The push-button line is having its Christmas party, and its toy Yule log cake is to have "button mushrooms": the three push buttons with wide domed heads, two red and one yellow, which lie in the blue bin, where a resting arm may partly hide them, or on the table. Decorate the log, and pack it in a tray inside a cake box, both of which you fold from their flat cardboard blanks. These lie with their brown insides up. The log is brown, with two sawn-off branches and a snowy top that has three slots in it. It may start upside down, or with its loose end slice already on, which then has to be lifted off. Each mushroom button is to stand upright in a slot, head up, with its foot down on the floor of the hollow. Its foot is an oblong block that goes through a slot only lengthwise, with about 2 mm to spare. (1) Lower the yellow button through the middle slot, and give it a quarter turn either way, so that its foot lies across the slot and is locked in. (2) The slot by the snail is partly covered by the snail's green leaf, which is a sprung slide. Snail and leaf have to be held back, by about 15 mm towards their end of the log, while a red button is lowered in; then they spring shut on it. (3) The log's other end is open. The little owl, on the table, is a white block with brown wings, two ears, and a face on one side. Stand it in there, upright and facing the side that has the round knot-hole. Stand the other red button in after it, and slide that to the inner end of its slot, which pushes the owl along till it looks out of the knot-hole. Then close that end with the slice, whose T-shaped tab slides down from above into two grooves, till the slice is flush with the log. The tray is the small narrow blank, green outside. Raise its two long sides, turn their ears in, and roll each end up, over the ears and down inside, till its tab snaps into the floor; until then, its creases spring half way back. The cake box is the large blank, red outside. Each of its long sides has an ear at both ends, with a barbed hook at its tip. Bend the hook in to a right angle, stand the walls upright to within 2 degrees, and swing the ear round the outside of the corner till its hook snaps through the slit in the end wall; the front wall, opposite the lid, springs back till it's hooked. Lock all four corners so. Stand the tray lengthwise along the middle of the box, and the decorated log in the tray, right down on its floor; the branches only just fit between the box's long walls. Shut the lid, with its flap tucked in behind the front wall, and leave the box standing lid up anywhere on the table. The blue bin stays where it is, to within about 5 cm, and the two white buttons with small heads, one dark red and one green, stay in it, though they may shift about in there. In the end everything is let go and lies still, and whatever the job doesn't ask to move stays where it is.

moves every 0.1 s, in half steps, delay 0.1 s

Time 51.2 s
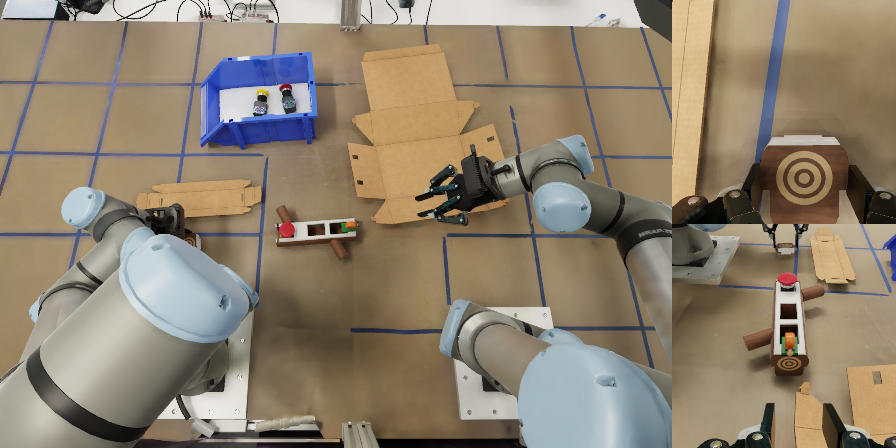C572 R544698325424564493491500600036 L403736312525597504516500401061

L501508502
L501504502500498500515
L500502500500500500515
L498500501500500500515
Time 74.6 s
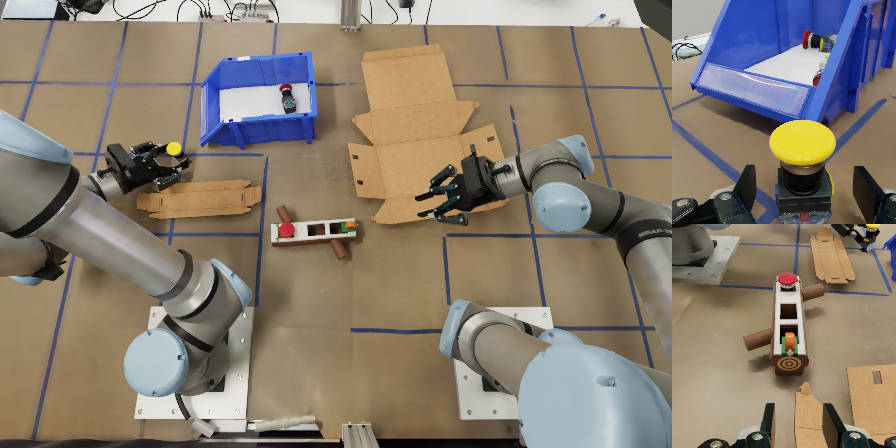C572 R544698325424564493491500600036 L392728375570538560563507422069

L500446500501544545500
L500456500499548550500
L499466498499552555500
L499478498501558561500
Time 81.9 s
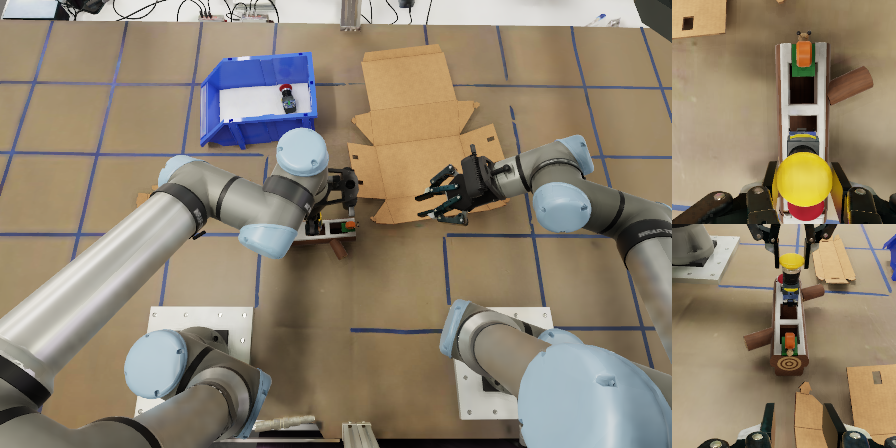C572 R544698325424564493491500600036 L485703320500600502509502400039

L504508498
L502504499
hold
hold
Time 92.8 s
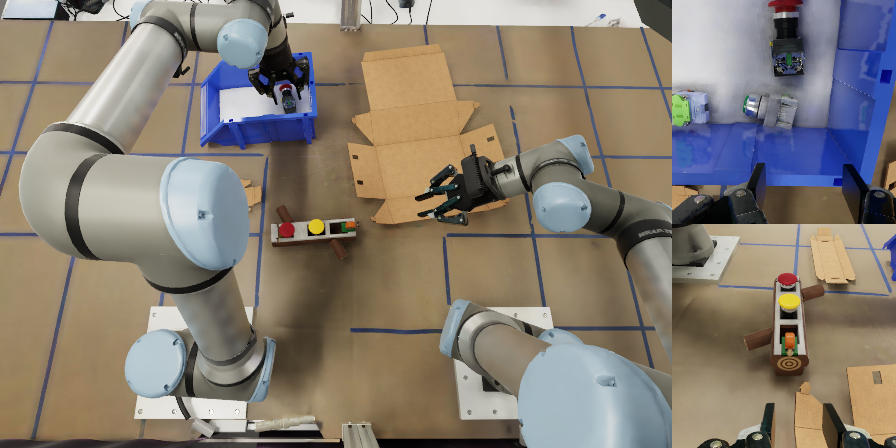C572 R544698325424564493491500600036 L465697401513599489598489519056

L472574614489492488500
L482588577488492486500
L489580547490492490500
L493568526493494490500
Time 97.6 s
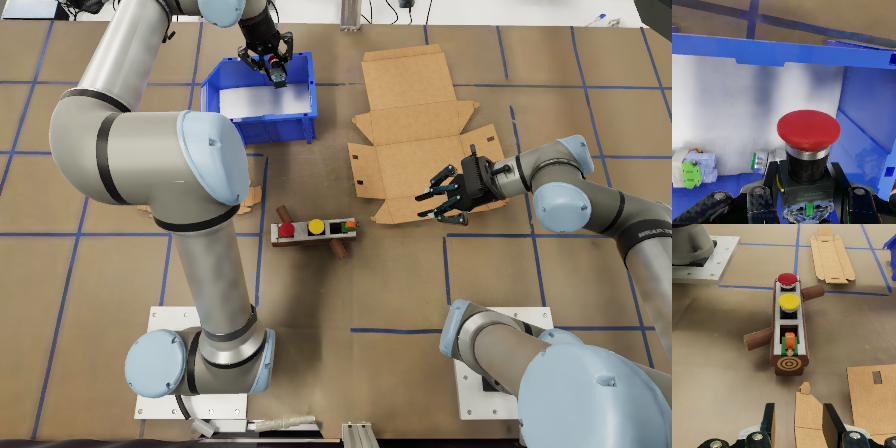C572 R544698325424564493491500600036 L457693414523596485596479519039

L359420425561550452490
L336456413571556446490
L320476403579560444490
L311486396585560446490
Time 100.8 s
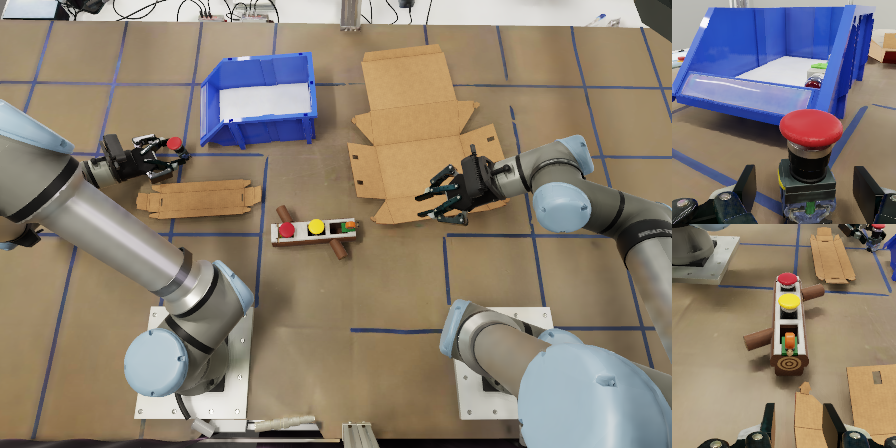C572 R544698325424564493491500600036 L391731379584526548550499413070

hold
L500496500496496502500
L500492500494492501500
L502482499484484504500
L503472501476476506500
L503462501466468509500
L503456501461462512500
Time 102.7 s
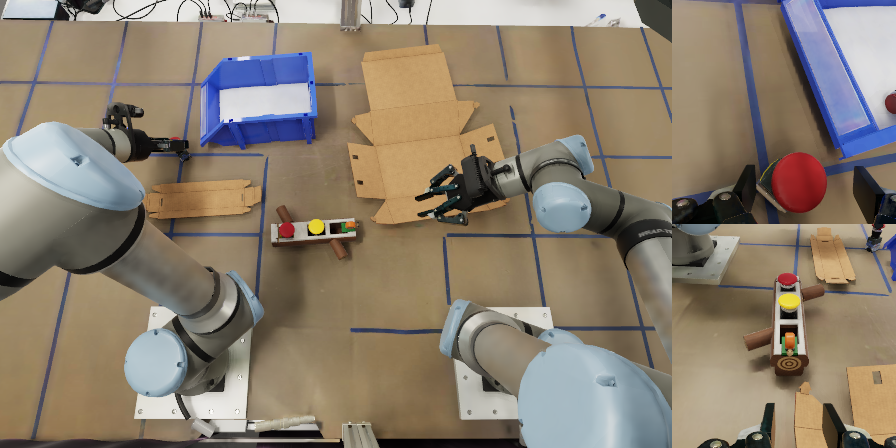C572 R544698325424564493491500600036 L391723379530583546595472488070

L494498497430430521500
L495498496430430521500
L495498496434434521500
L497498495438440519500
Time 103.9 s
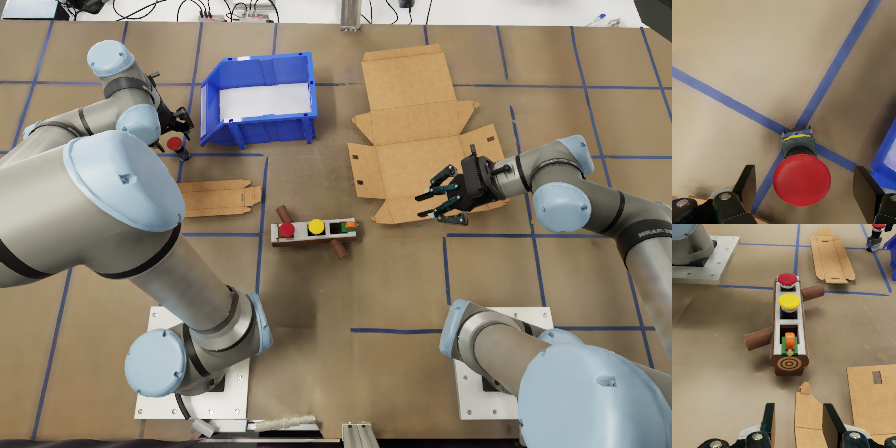C572 R544698325424564493491500600036 L390723378500600500586500550070

L500500500498498501460
hold
L500500500500500500460
L500500500500500500460
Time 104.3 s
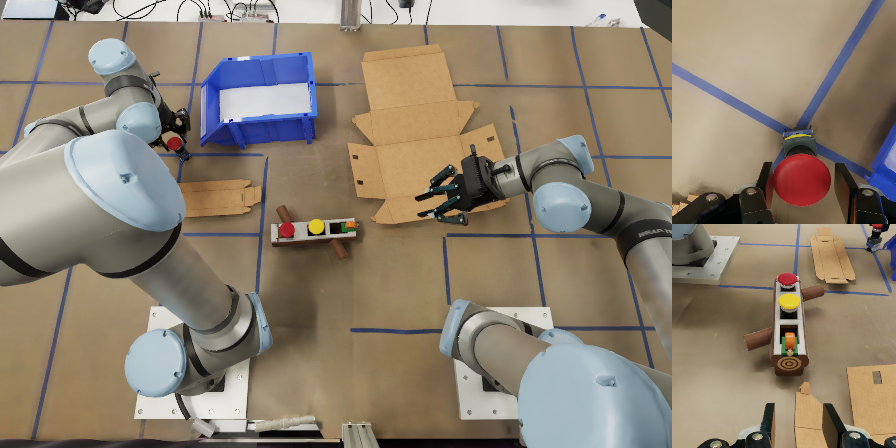C572 R544698325424564493491500600036 L390723378500600499586500551040

L502470499500502500460
L502438499500502500460
L500420500500502500460
L501410502
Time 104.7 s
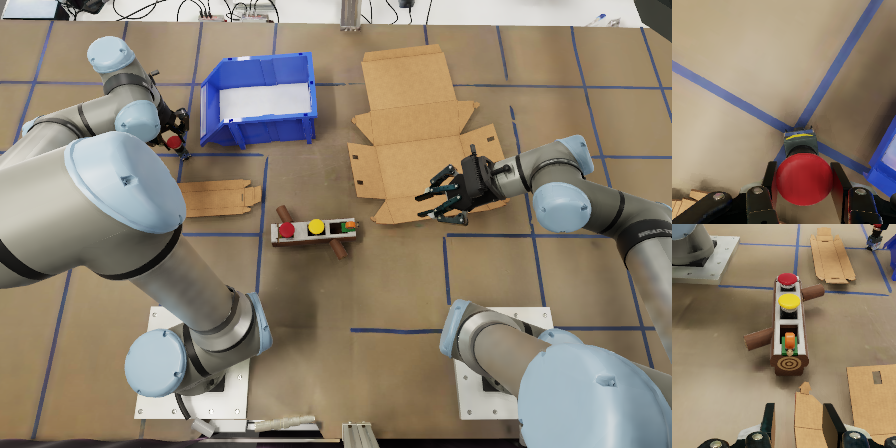C572 R544698325424564493491500600036 L390719378500600499586500551040

L500430500
L500452500
L500470500
L500484500
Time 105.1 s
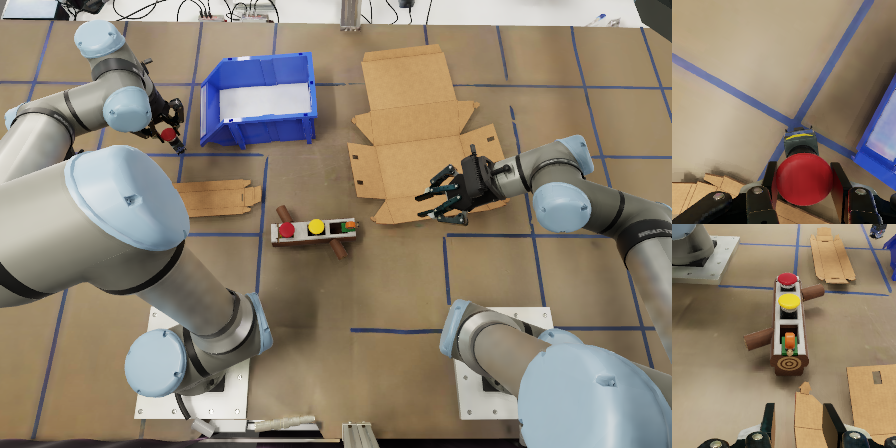C572 R544698325424564493491500600036 L390712378500600499586501551040

L500490500
L500494500
hold
hold
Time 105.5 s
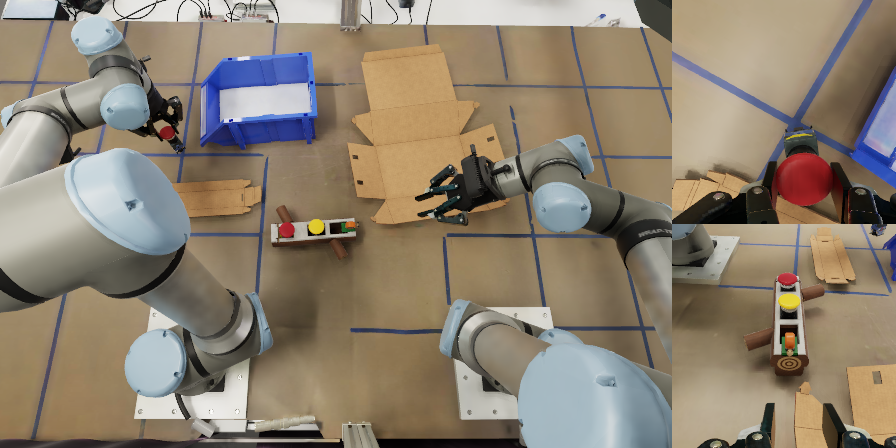C572 R544698325424564493491500600036 L390710378500600499586500550040

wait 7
R486506499 L502488499500494500490
R471512497 L504472498500490500490
R430530492 L525436487500478500490
R392546489 L543402479500468500490
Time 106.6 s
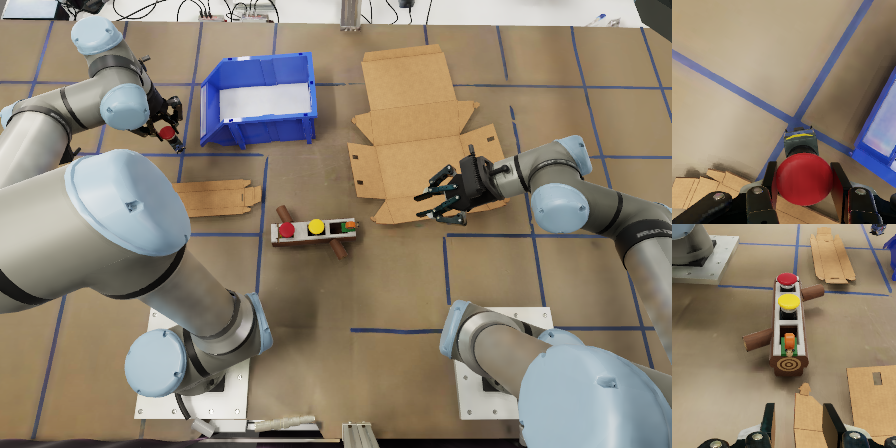C572 R542699325424565493491500600036 L390709377500600499585501553040

R373554486 L580406458500460500490
R362558483 L611422441500456500490
R366562483 L647446422500454500490
R373564483 L672470406499452498490
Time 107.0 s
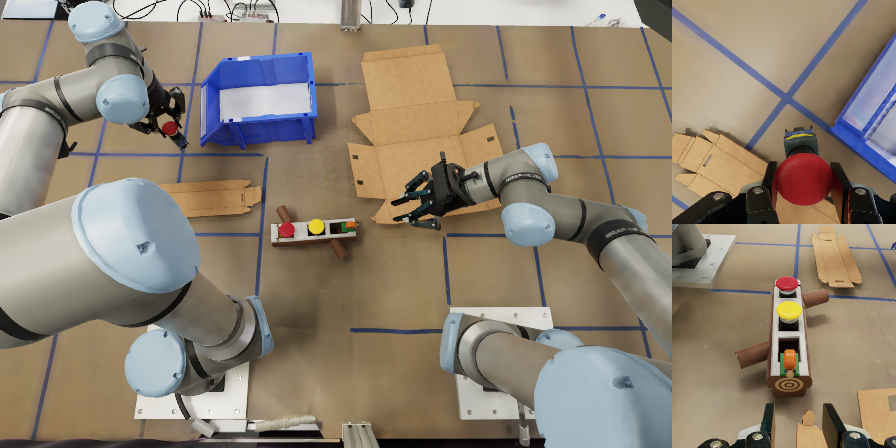C572 R527705324424565493491500600036 L400698372500600499575501566040

R402556486499500503500 L689484395499452498490
R430548487 L700492390499452498490
R457534491 L704496385500452500490
R477522494 L706496384500452500490
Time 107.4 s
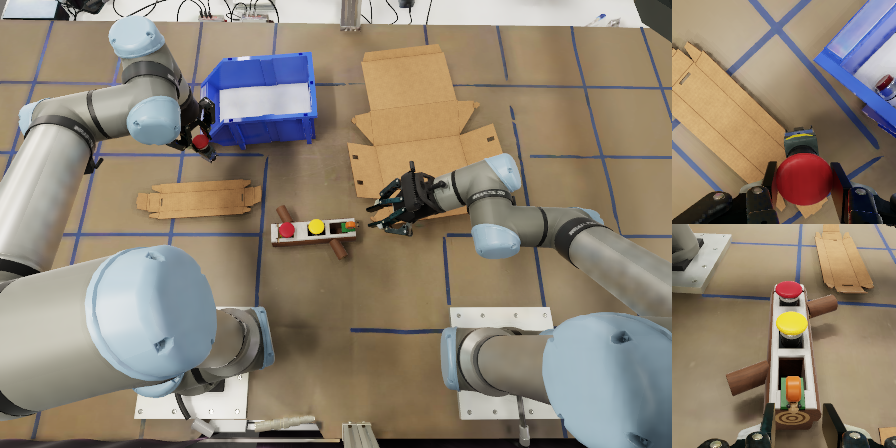C572 R516712322424564493491500600036 L423697360501600499561500580040

R486512496 L706498384500452500490
R494506497 L706498384500454500490
R496502497 L706498384498454501490
L708498383497454499490
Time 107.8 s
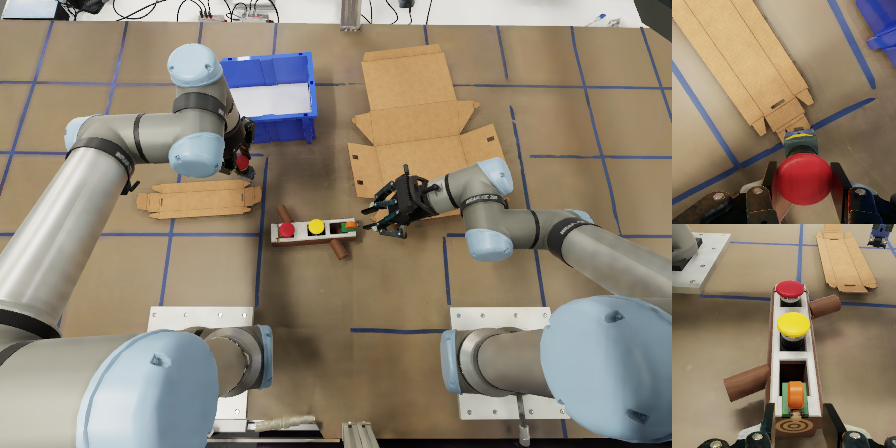C572 R514713322423564493491500600036 L448697347501600499544501590040

L706498384497454499490
L704498385499454498490
L686498395500456500490
L667498405500458500490
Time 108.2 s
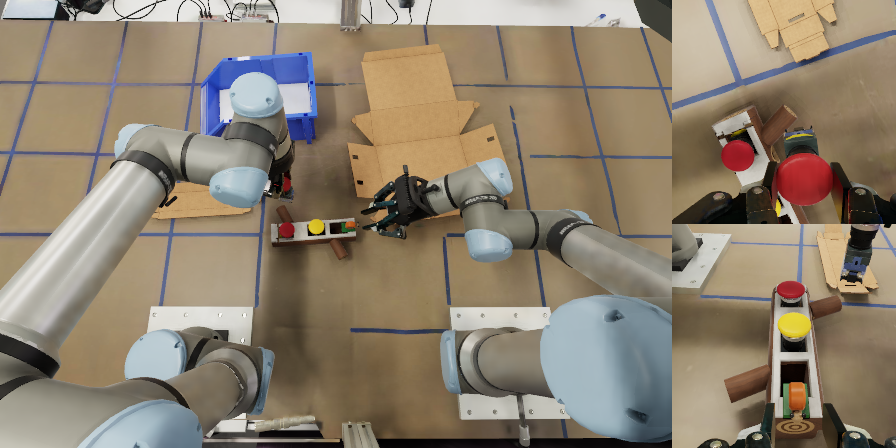C572 R514713322423564493491500600036 L473697334502600498526501597040

L645500419500464500490
L626500431500470500490
L598506446500476500490
L576510460500482500490
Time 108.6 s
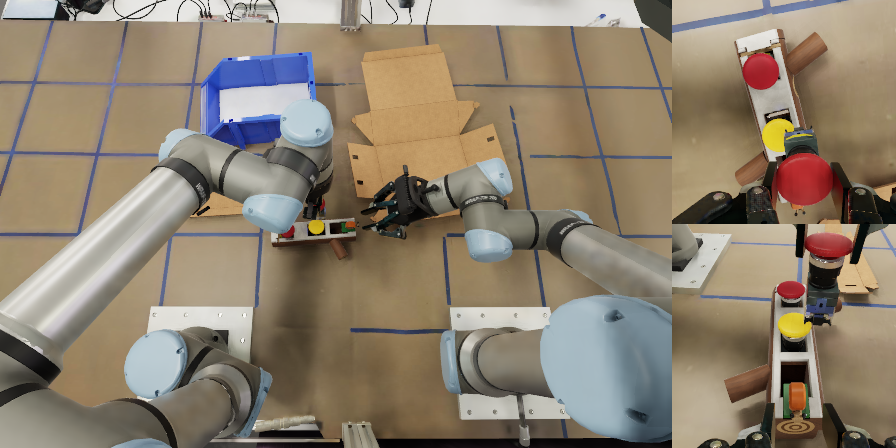C572 R514713322423564493491500600036 L490697324502600498512502599040

L549508474500488500490
L528506485500492500490
L517502493
L508500498
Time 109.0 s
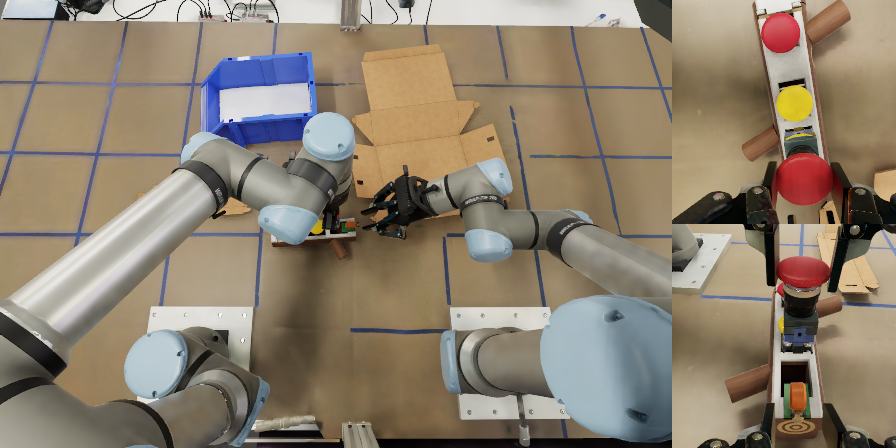C572 R514713322423564493491500600036 L495698321502600498507502600040

L504498500
hold
hold
hold
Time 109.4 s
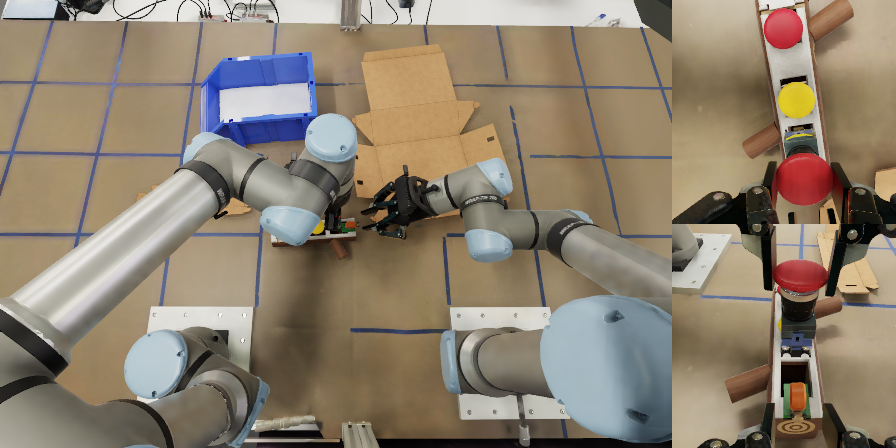C572 R514713322423564493491500600036 L496698321502600498506502600040

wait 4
R485516501
R470532500
R458542497
R454546495
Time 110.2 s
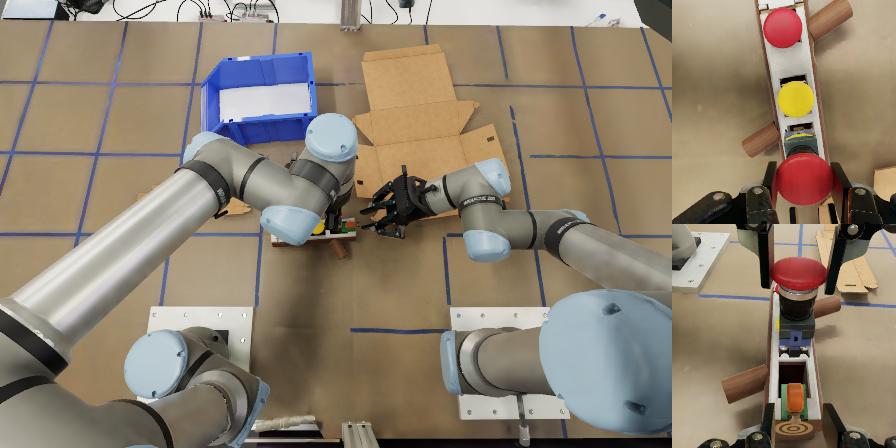C572 R512715322423564493491500600036 L496698321502600498506502600040

R458538493
R467532493
R477520494498500501464
R486514494498500501464
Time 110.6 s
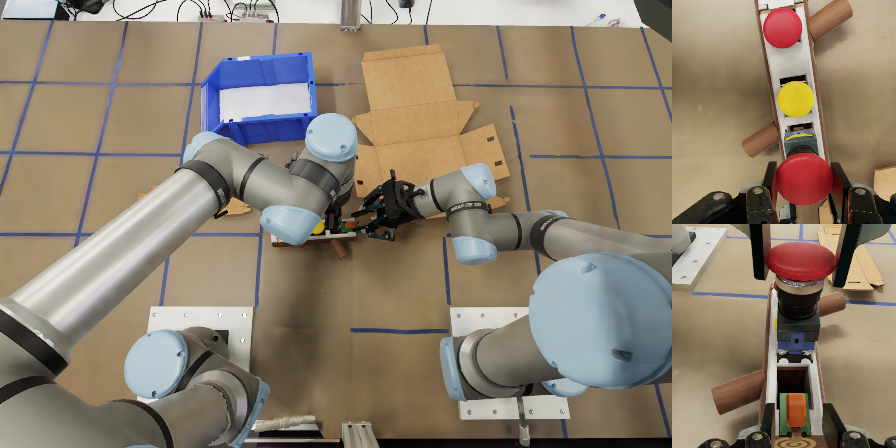C572 R508720322423564493491500600036 L496698321502600498506502600040

R491508496498500501464
R495504496
R498502496500500500480
R498502496500500500486
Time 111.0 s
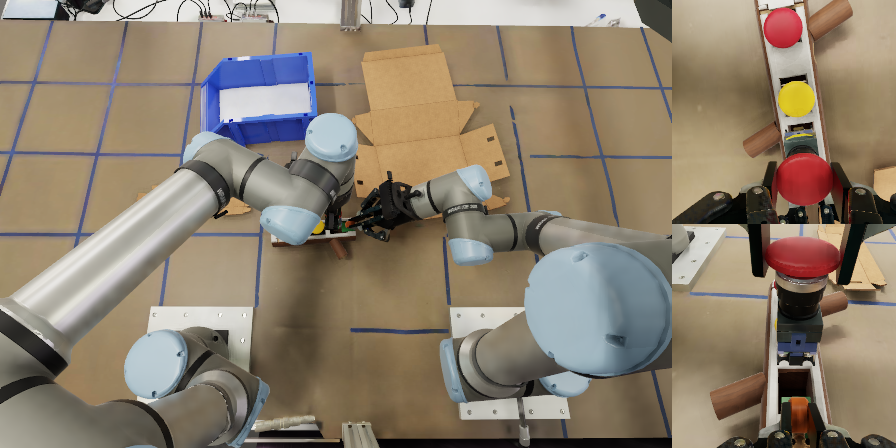C572 R507720322423564493491500600014 L496698321502600498506502600040

R498502496500500500486
R498502496499500498486
hold
hold
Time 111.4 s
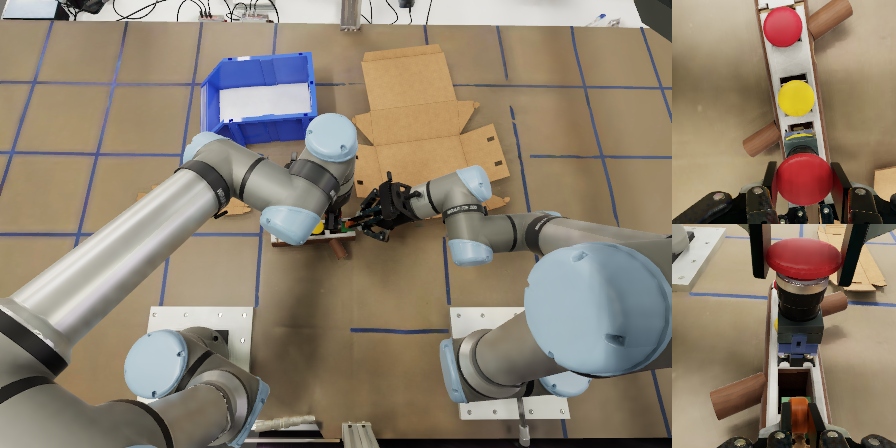C572 R507720322423564493491500600014 L496698321502600498506502600040

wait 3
R504502500
R506504499
R509504500
R512504501
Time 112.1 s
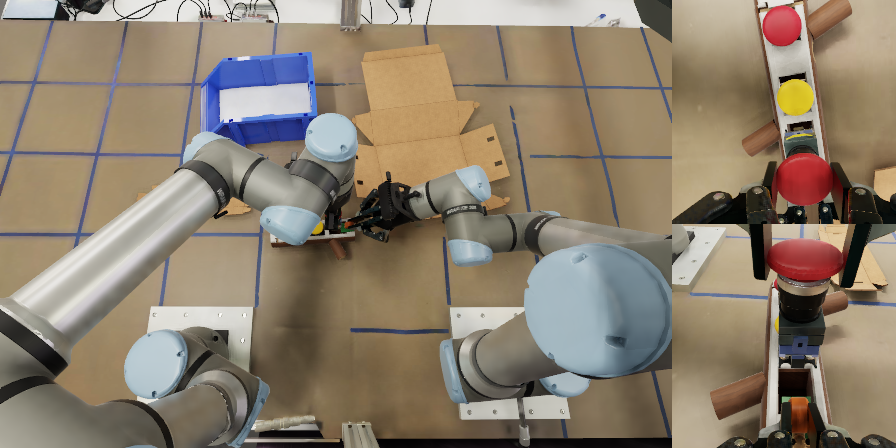C572 R506720322423564493491500600014 L496698321502600498506502600040

R513504500
R513504500
R513504500
R513504500
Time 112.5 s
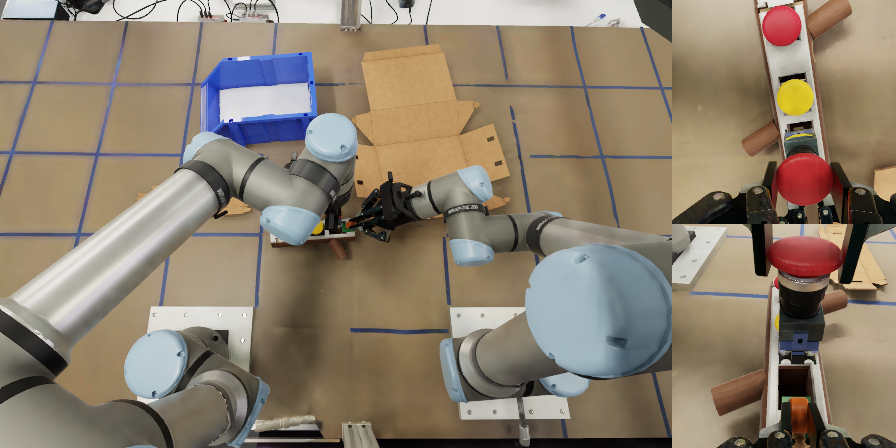C572 R508720322423564493491500600014 L496698321502600498506502600040

R512504501
R512504501
R512504501
R512504501
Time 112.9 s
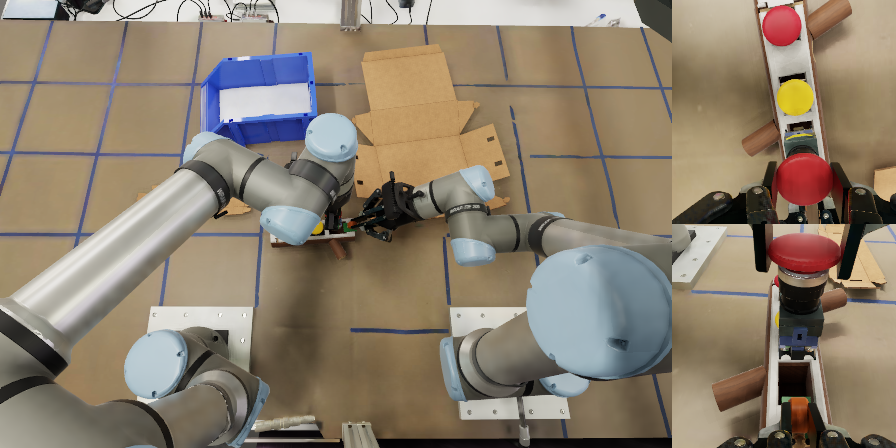C572 R508720322423564493491500600014 L496698321502600498506502600040

R512504501
R513504500
R513504500
R513504500
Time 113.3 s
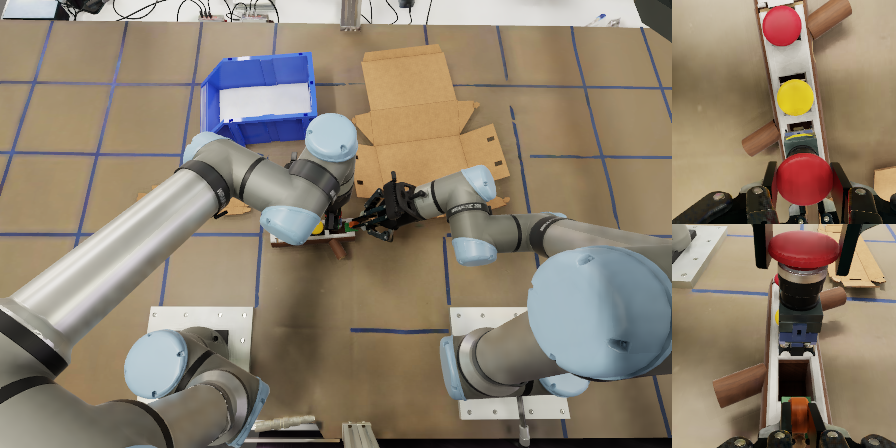C572 R509720322423564493491500600014 L496698321502600498506502600040

R512504501
R509504500
R507504501
R506504499
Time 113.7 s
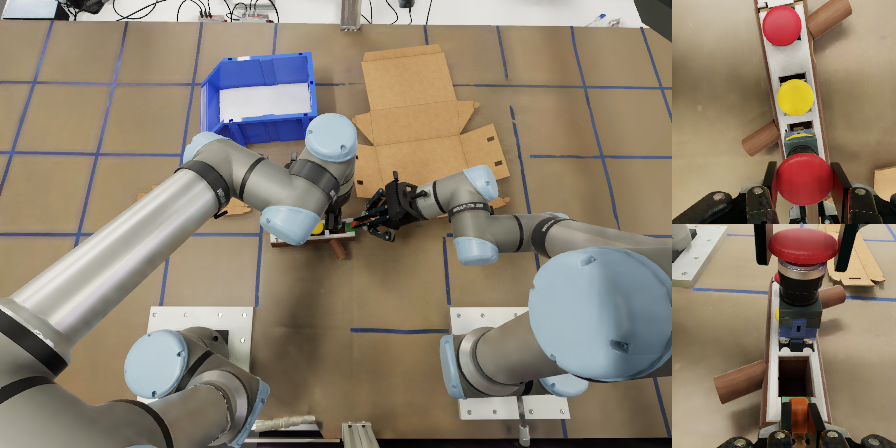C572 R510720322423564493491500600014 L496698321502600498506502600040

R506504499
R506504499
R504504500
R504504500
R504504500
R504504500
R504504500
R504504500
R504504500
R504504500
R504504500 L505504502
R504504500 L511508503
R504504500 L515522503
R504504500 L518534504
R504504500 L515542503
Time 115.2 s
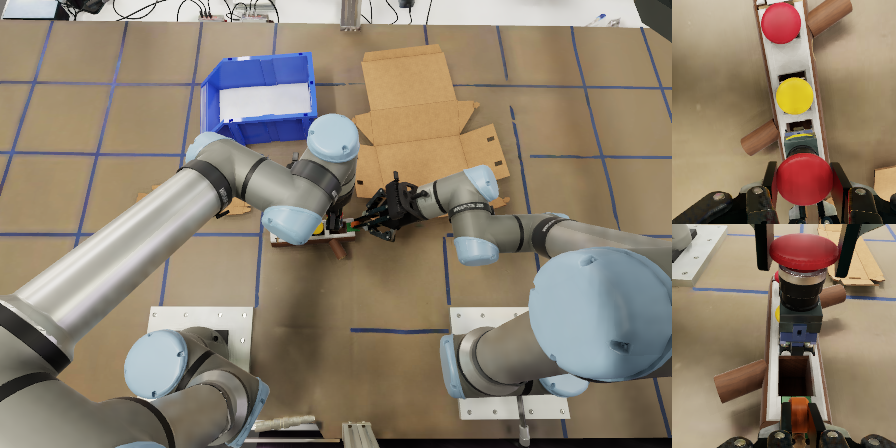C572 R510720322423564493491500600014 L497699321502600498506502600040

R504504500 L509546500
R504504500 L504540500
R504504500 L502532499
R504504500 L502522499
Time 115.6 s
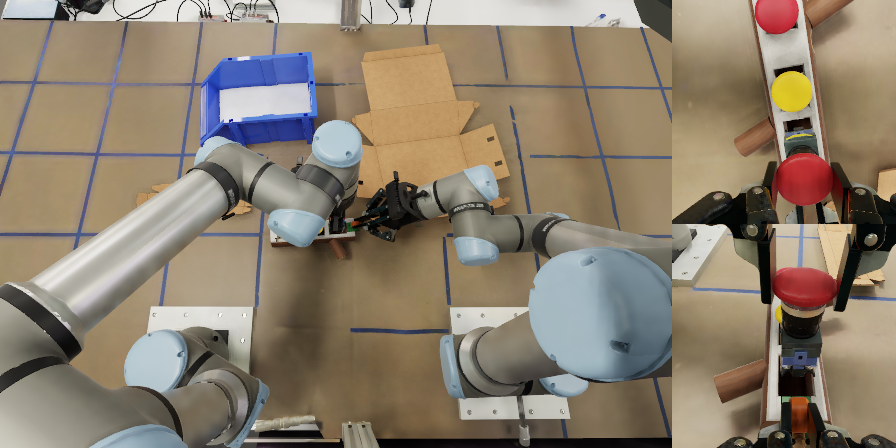C572 R510720322423564493491500600014 L498704321502600498506502600040

R504504500 L500514500
R504504500 L499508498
R504504500 L499504498
R504504500
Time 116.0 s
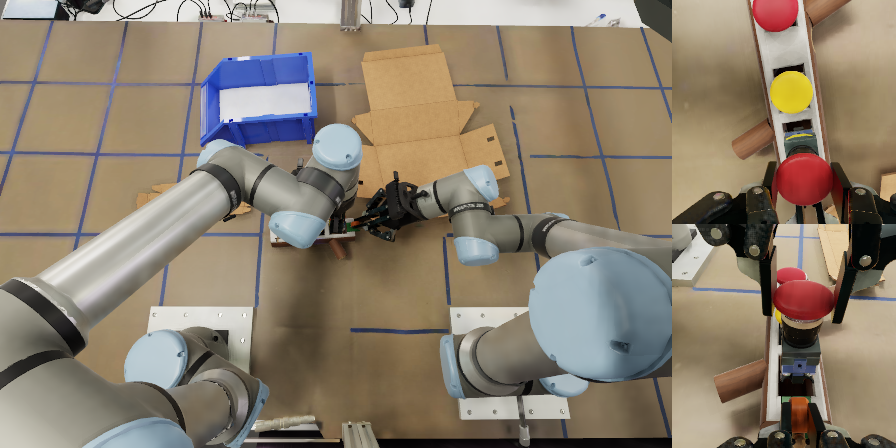C572 R510720322423564493491500600014 L498706321502600498506502600040

R504504500
R504504500
R504504500
R504504500
R504504500
R504504500
R504504500
R504504500
R504504500 L503502501
R504504500 L503504501
R504504500 L503504501
R504504500 L503506501
R504504500 L500506500
R504504500 L500508500
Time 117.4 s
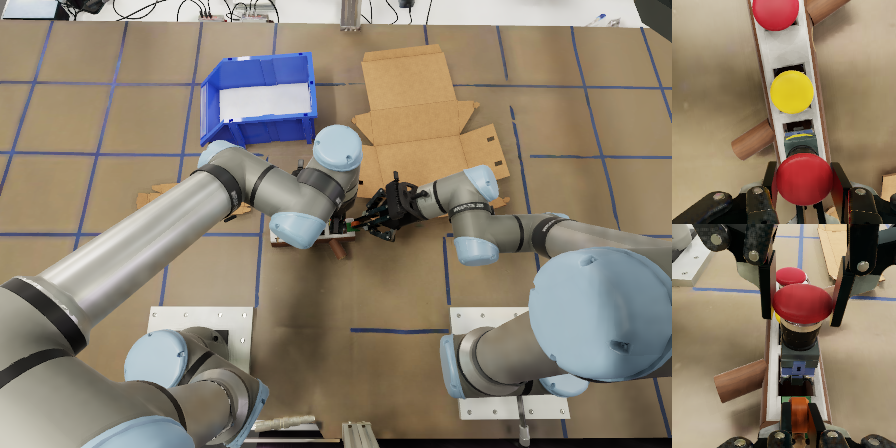C572 R510720322423564493491500600014 L498706321502600498506502600040

R504504500 L500508500
R504504500 L500508500
R504504500 L500508500
R504504500 L500508500
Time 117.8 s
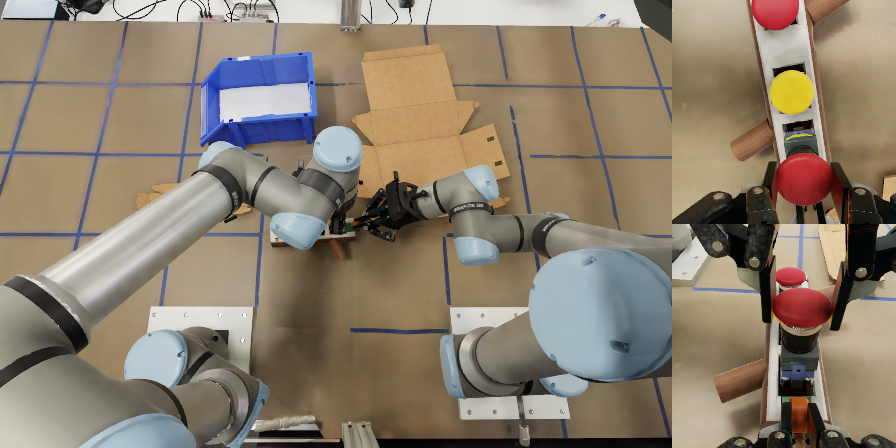C572 R510720322423564493491500600014 L498707321502600498506502600040

R504504500 L500508500
R504504500 L500508500
R504504500 L500508500
R504504500 L500506500
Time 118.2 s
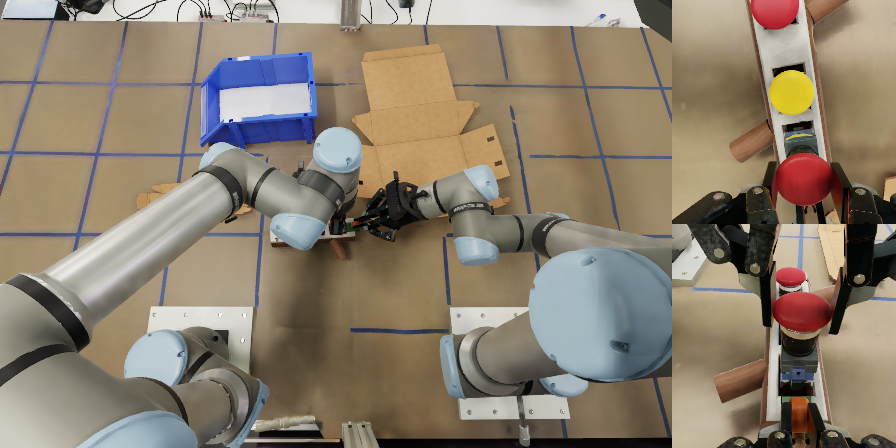C572 R510720322423564493491500600014 L498708321502600498506502600040

R504504500 L500504500
R504504500
R504504500
R504504500
R504504500
R504504500
R504504500
R504504500
R504504500
R504504500
R504504500
R504504500
R504504500 L500504500
R504504500 L500510500
R504504500 L500518500
R504504500 L499526498
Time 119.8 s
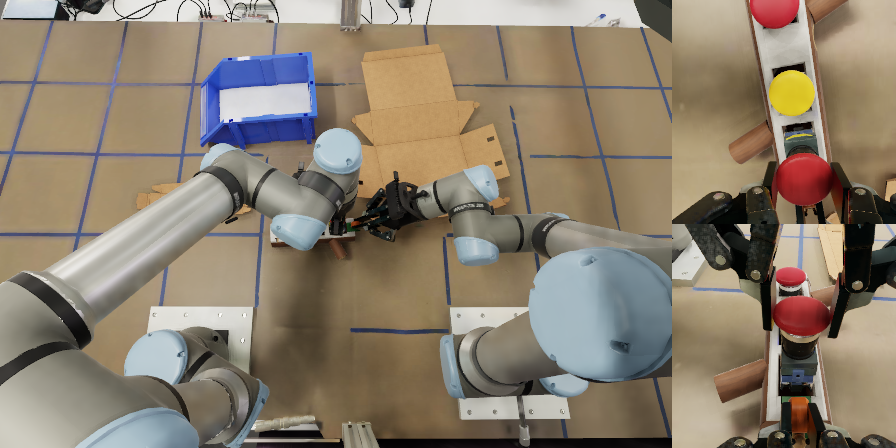C572 R510720322423564493491500600014 L498709321502600498506502600040

R504504500 L499532498
R504504500 L499534498
R504504500 L500538500
R504504500 L500540500
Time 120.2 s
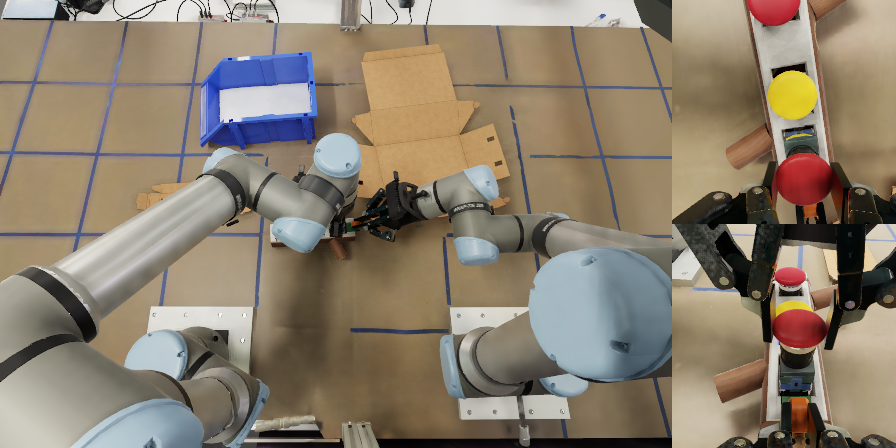C572 R510720322423564493491500600014 L498713321502600498506502600040

R504504500 L498538501
R504504500 L498534501
R504504500 L498530501
R504504500 L500526500
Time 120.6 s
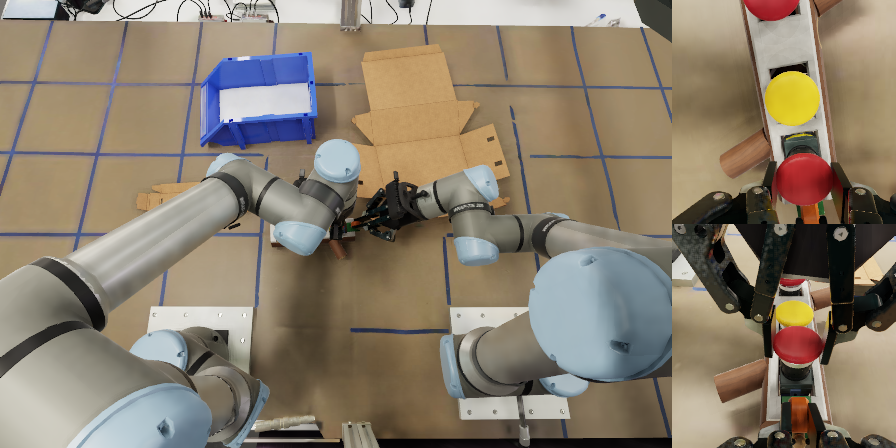C572 R510720322423564493491500600014 L498717321502600498506502600040

R504504500 L500520500
R504504500 L500514500
R504504500 L500510500
R504504500 L500506500
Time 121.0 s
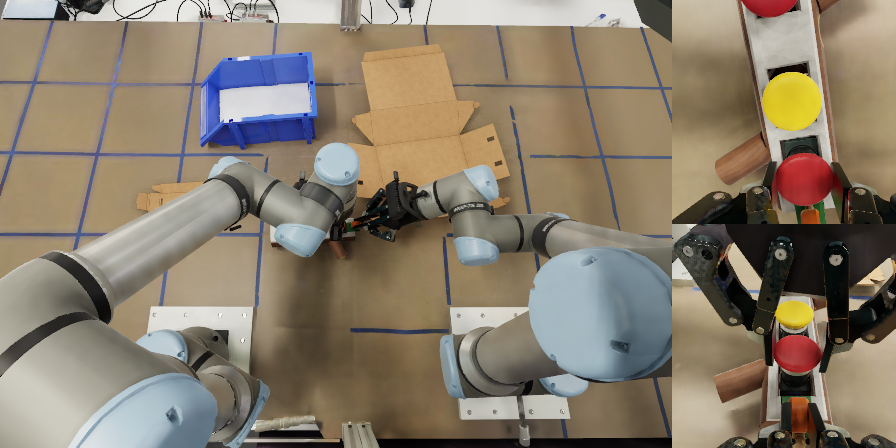C572 R510720322423564493491500600014 L498720321502600498506502600040

R504504500 L497504499
R504504500 L493502499
R504504500 L491500500
R504504500 L491500500
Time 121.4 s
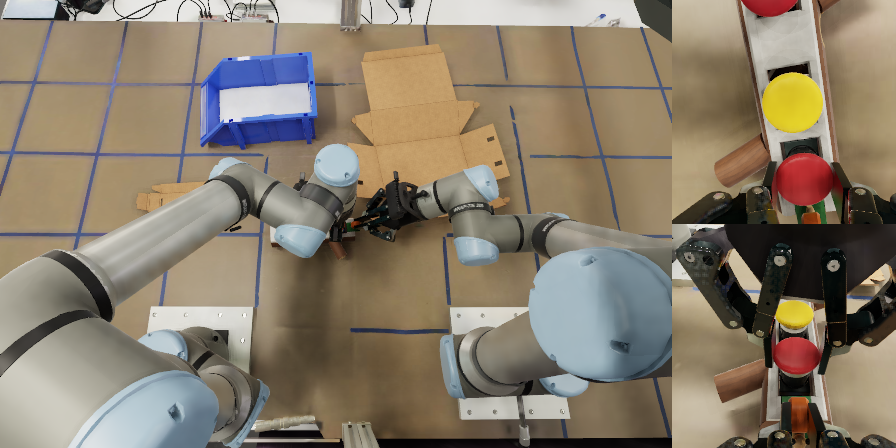C572 R510720322423564493491500600014 L498720321502600498506502600040

R504504500 L494498501
R504504500 L496496500
R504504500 L498496501
R504504500 L498496501
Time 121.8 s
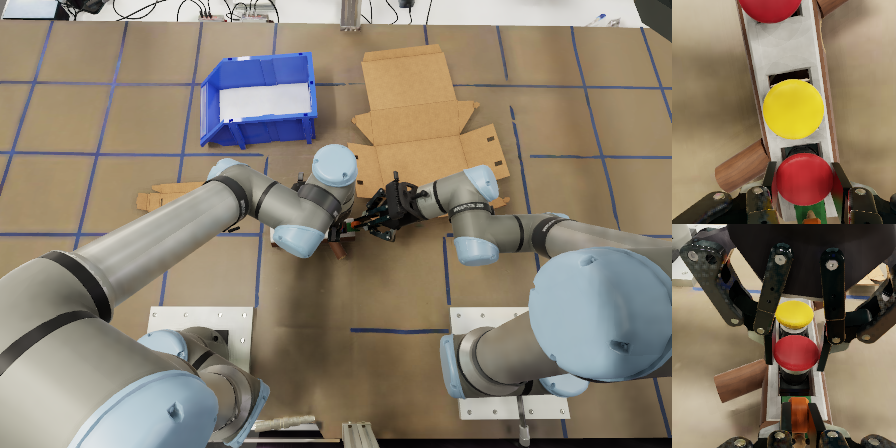C572 R510720322423564493491500600014 L497720321502600498506502600040

R504504500
R504504500
R504504500
R504504500
R504504500
R504504500
R504504500
R504504500
R504504500
R502504499
R500502500
R499502498
R497502499
R495502498
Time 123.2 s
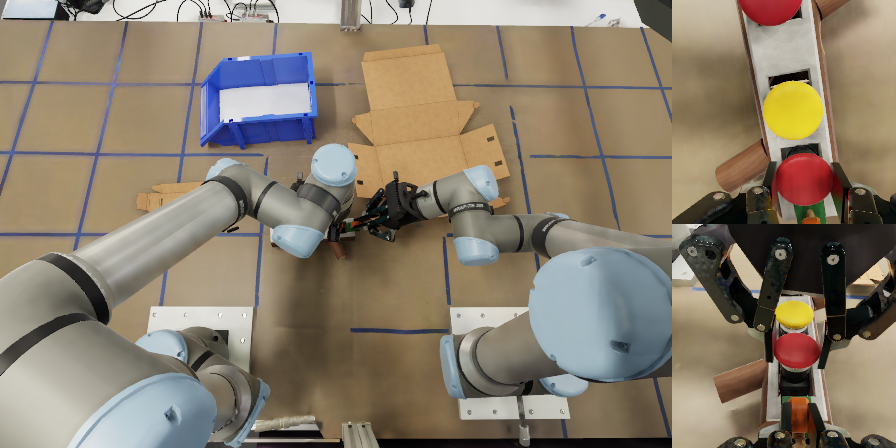C572 R510720322423564493491500600014 L497720321502600498506502600040

R496502500
R497502499500500500522
R500502500500500500522
R500502500500500500522
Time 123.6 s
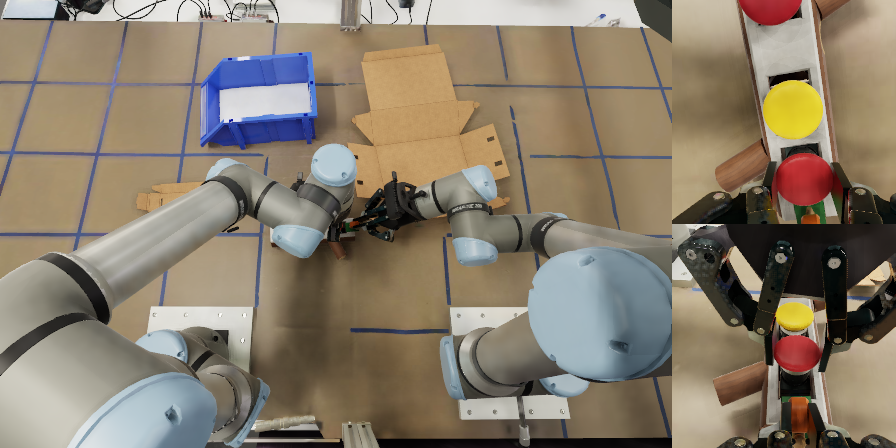C572 R509720322423564493491500600014 L497720321502600498506502600040

R502502499500500500522
R501498502500500500511
hold
hold
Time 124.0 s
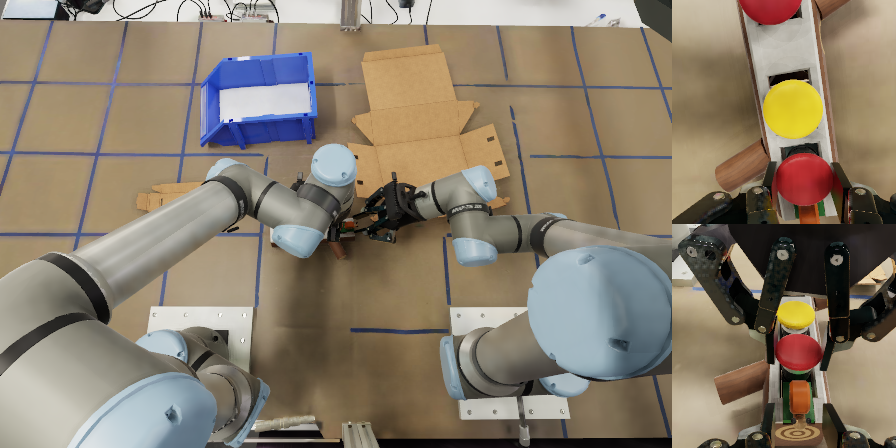C572 R510721322424564493491500600035 L497720321502600498506502600040

L500500500502500499516
L500500500502500499516
L500500500500500500516
L499500498500500500516
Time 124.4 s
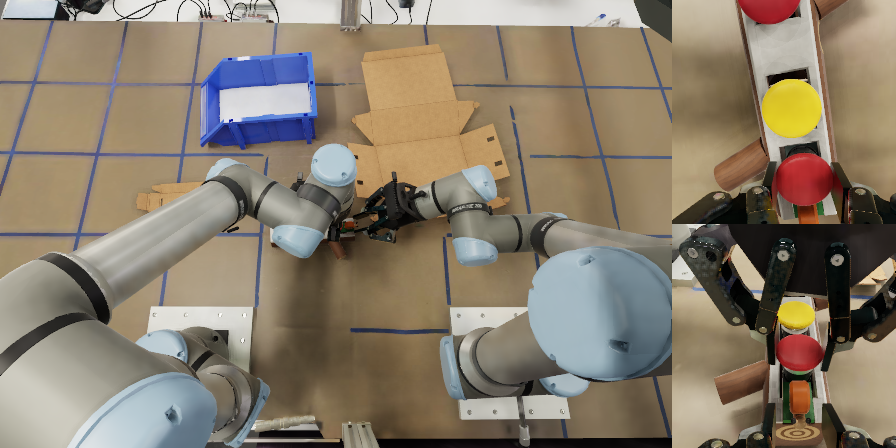C572 R510721322424564493491500600035 L497720321502600499506501600040

R523480501 L499484498500500500516
R547462502 L499468498
R559450505 L476444501500506496500
R565446504 L455426508502512492500
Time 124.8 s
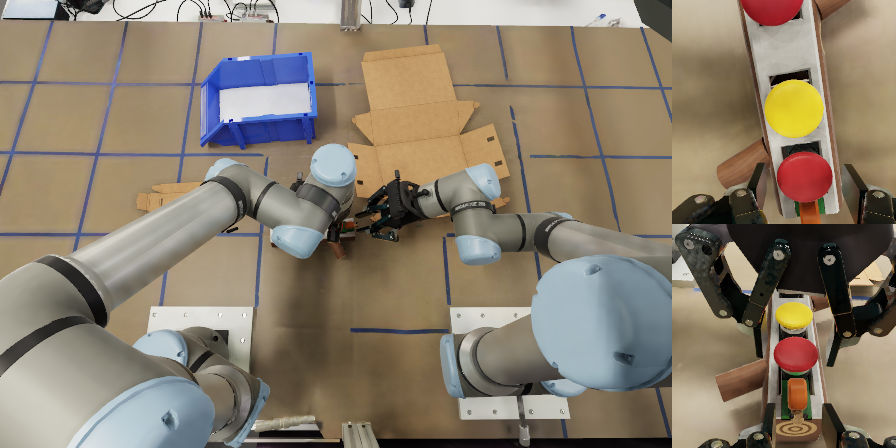C572 R513718322424564493491500600035 L497718321502600499506501600055

R551460502 L397436516506528486500
R535472502 L349454523509540479500
R521486500 L310474526513550473500
R509494500 L287488529514556470500
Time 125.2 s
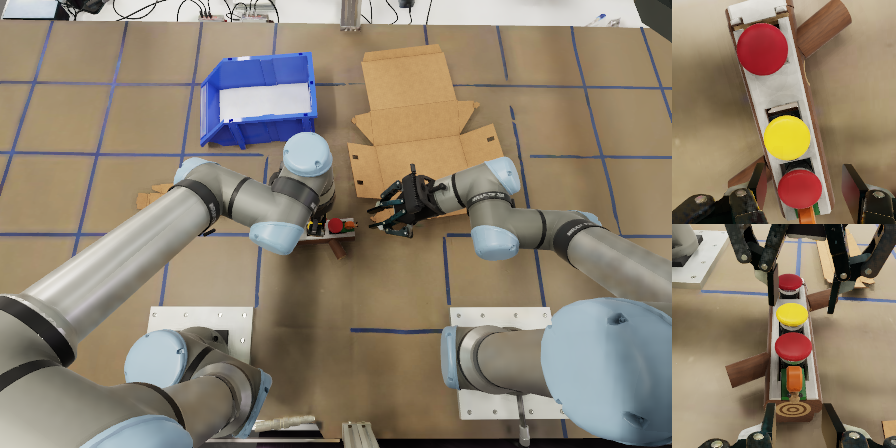C572 R519713323424564493491500600035 L484711323509600500518498598055

R504498500 L273496529515560469500
L269500530516562467500
L267500531516562467500
L265500530518562466500
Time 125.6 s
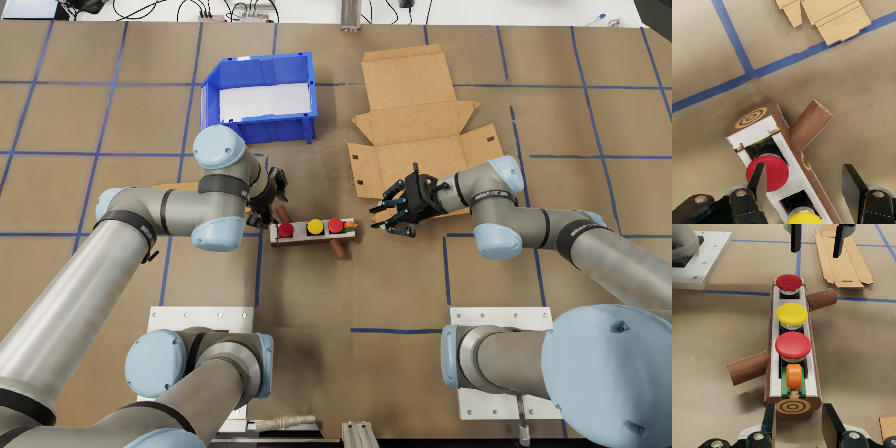C572 R519712323424564493491500600035 L457710327522598502541489591055

L263500531521562466500
L258498531525562466500
L255498533530560466489
L250498533534560466489
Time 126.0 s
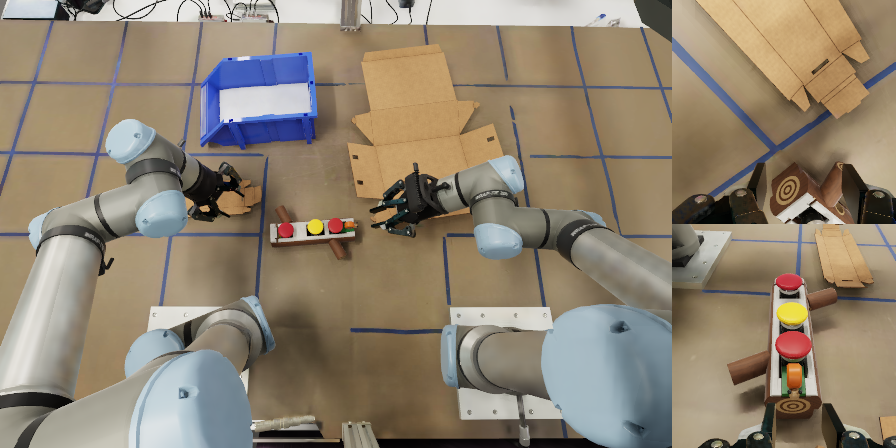C572 R519712323424564493491500600035 L430710331535594502560476577055

L250498533537558467482
L252498532537558467482
L254498531538556469481
L256498532538556469487
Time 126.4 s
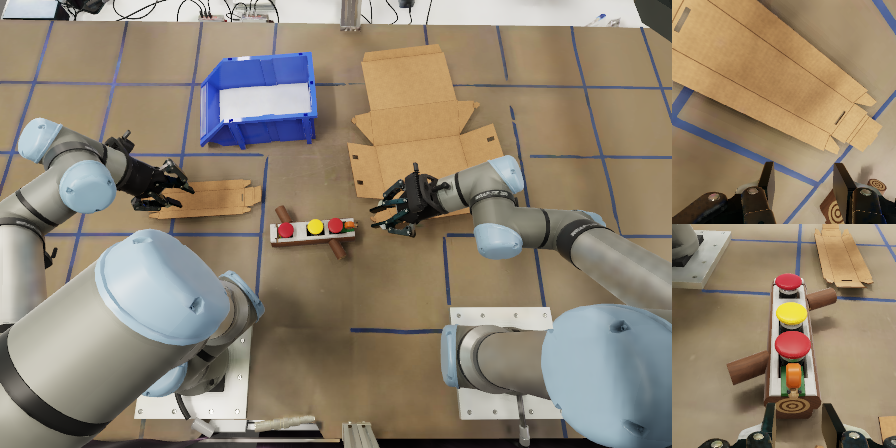C572 R519713323424564493491500600035 L400710335549587505571457556041

L271508529538554469484
L285516526538554469487
L322548522536548470490
L355576518535544472493
